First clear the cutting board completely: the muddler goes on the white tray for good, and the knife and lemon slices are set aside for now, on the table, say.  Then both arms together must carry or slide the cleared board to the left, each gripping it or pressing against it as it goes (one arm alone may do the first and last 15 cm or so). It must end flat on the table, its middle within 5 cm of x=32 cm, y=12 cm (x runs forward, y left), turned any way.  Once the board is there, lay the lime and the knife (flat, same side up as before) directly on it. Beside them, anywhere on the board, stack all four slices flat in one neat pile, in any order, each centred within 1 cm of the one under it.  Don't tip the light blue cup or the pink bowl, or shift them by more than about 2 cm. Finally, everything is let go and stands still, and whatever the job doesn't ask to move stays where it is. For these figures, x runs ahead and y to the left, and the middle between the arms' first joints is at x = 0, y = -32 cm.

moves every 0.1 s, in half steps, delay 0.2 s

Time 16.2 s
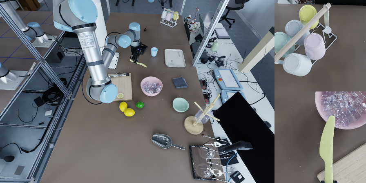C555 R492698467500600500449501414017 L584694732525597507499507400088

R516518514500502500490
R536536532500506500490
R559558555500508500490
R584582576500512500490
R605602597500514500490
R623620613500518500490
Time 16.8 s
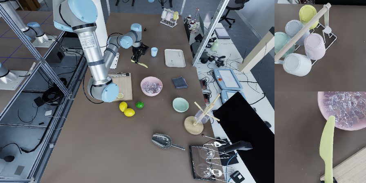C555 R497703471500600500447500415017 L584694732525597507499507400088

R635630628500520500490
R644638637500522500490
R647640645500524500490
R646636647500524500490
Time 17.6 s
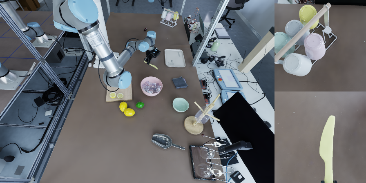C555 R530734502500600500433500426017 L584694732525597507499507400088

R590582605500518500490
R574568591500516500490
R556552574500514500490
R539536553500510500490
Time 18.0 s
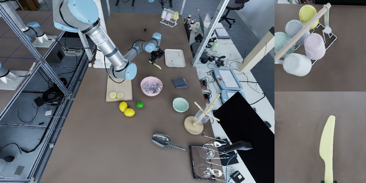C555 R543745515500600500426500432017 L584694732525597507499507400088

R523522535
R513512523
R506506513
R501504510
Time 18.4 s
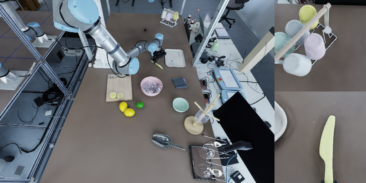C555 R548749521500600499424500436017 L584694732525597507499507400088

R499502506
R497502506
R497502504
R499500504
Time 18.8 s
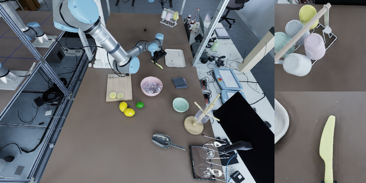C555 R548750522500600499423500436017 L584694732525597507499507400088

hold
hold
hold
hold
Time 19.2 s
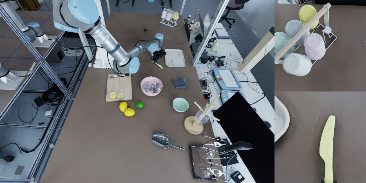C555 R548750522500600500424500436017 L584694732525597507499507400088

hold
R500512498
R500524498
R500526498
R500522500
R500514500
R500508500500500500519
R500504500500500500519
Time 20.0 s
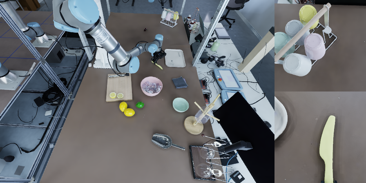C555 R548753522500600500424500435017 L584694732525597507499507400088

R500502500500500500519
R500500500500500500519
R500454500500500500511
R500410500
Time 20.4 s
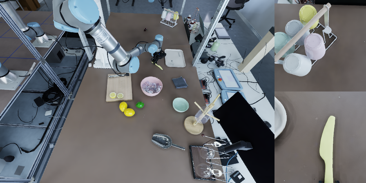C555 R548753522500600500424500435036 L584694732525597507499507400088

R479372478500490500500
R459350451500482500500
R431354420500470500540
R439390429500474500540
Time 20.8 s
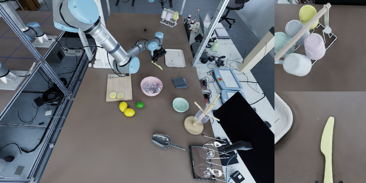C555 R547743522500600500425500434036 L584694732525597507499507400088

R422400413500468500540
R411406402500464500540
R399402390500458500528
R418422410500466500514
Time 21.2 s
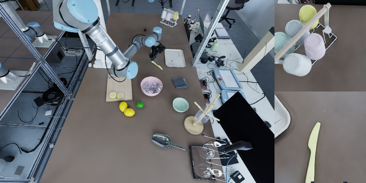C555 R538729513500600500434500425064 L584694732525597507499507400088

R411418404500462500500
R406416399500460500500
R397406388500456500500
R418424410500464500500
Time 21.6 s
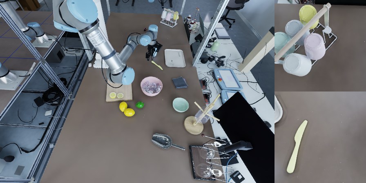C555 R527719502500600500447500415078 L584694732525597507499507400088

R411420404500462500500
R407416401500460500500
R395406390500456500500
R416424410500466500500
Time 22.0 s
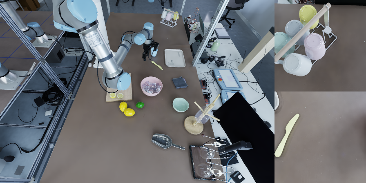C555 R516709491500600500462500408078 L584694732525597507499507400088

R411418404500464500500
R407414401500462500500
R395406390498456500500
R416424412498464500500
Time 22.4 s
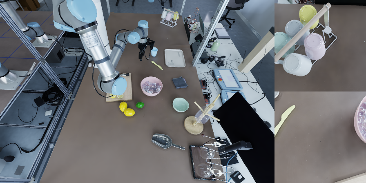C555 R505699480500600501477501403078 L584694732525597507499507400088

R411420406498462500500
R437442431500474500500
R455458451500482500500
R474474469500490500500
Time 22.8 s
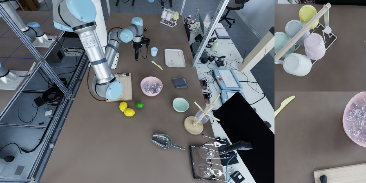C555 R494689469500600500493500400078 L584694732525597507499507400088

R486486482
R493492489
R497496492
R498498496
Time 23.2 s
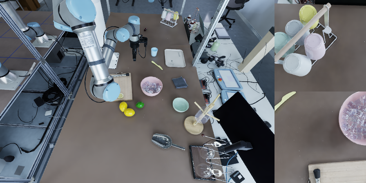C555 R491686466500600500497500400078 L584694732525597507499507400088

hold
hold
hold
hold
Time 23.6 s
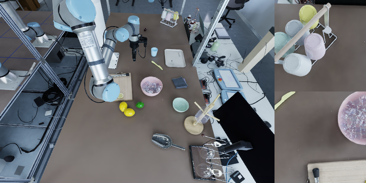C555 R491686465500600500498500400078 L584694732525597507499507400088

R500506500
R496522497500496500500
R487546490498492500500
R474576483498488500500
R458606473496482501500
R443632461496478502500
R425652449496474502500
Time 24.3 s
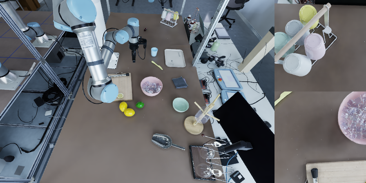C555 R489692463500600499501499400078 L584694732525597507499507400088

R407664435496470502500
R389670419498468500500
R375668403498466500500
R363660386498464500500
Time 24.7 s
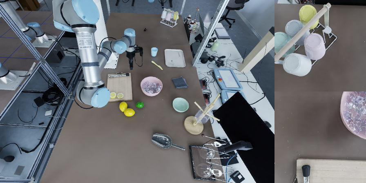C555 R480710457500600498512498401078 L584694732525597507499507400088

R355644373500464500500
R351624362500464500500
R352602353502464500500
R360578350502466500500
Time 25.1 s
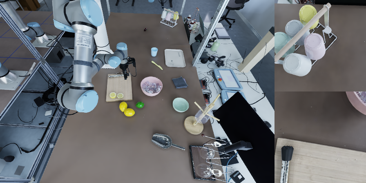C555 R463729444500600497526497403078 L584694732525597507499507400088

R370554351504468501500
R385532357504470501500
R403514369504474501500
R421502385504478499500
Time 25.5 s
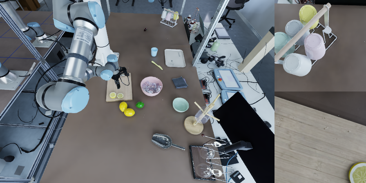C555 R447738426500600498539499408078 L584694732525597507499507400088

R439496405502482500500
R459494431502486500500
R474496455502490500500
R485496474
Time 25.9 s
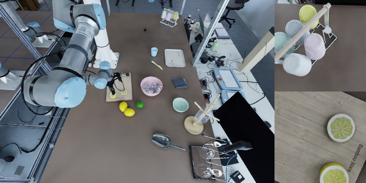C555 R438739414500600500546500411078 L584694732525597507499507400088

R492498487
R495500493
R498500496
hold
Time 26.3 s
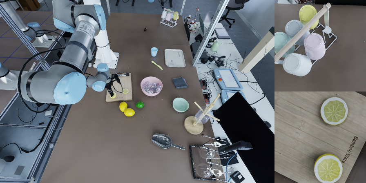C555 R436738410500600501549500413078 L584694732525597507499507400088

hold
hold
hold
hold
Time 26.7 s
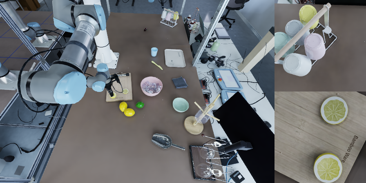C555 R436738410500600501550500413078 L584694732525597507499507400088

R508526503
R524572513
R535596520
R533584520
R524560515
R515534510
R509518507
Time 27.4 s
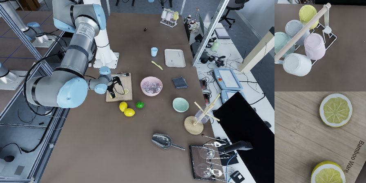C555 R439748411500600500550500413078 L584694732525597507499507400088

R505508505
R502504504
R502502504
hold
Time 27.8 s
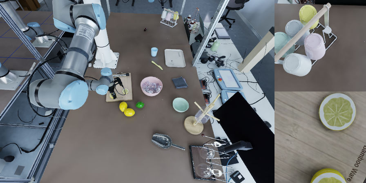C555 R440751412500600501550500413078 L584694732525597507499507400088

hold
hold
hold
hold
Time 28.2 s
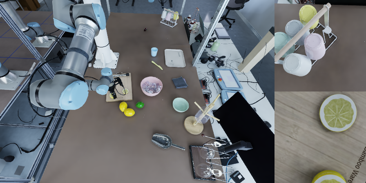C555 R440751412500600501549500413078 L584694732525597507499507400088

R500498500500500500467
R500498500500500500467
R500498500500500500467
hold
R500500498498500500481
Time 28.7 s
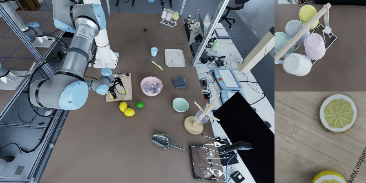C555 R440751412500600501549500413064 L584694732525597507499507400088

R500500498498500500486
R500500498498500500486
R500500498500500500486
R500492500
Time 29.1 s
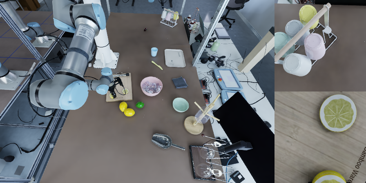C555 R440751412500600500549500413058 L584694732525597507499507400088

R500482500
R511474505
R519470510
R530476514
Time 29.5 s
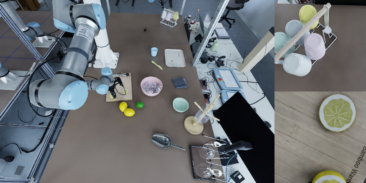C555 R440749412500600500550500413058 L584694732525597507499507400088

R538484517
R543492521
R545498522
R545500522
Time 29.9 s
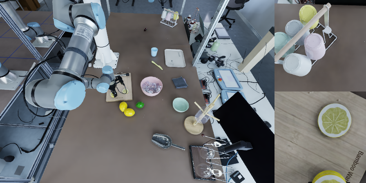C555 R444747413500600500549500413058 L584694732525597507499507400088

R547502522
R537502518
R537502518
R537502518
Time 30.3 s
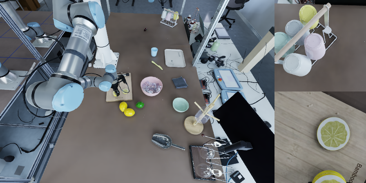C555 R449746415500600500549500413058 L584694732525597507499507400088

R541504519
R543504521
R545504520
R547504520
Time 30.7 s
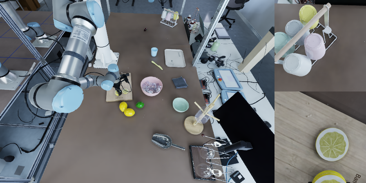C555 R453747417500600500549500413058 L584694732525597507499507400088

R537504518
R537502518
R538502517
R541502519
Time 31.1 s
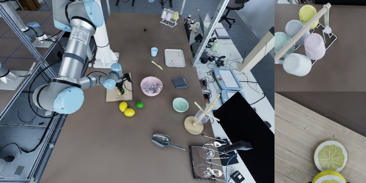C555 R459747420500600500549500413058 L584694732525597507499507400088

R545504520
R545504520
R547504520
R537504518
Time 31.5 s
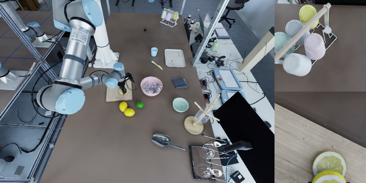C555 R463747422500600500549500413058 L584694732525597507499507400088

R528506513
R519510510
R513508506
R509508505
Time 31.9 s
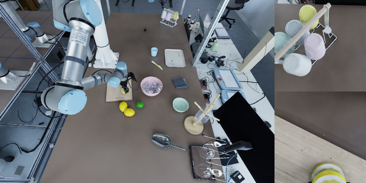C555 R467748423500600500549500413058 L584694732525597507499507400088

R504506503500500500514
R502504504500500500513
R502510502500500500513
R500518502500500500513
